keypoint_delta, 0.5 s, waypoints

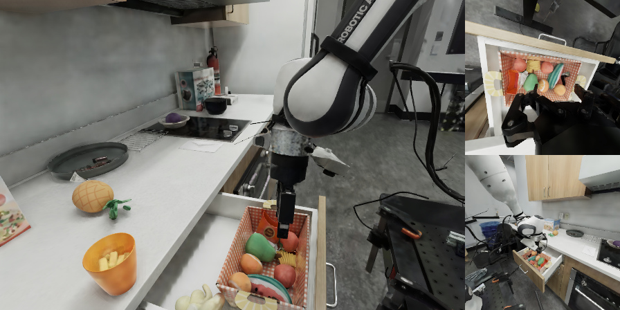R 92 372 386, -11 96 -25, -15 -26 -95, 88. Camera 577, -2 44 90, 100 4 0

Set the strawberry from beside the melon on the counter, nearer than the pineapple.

R499549499505503479511487483
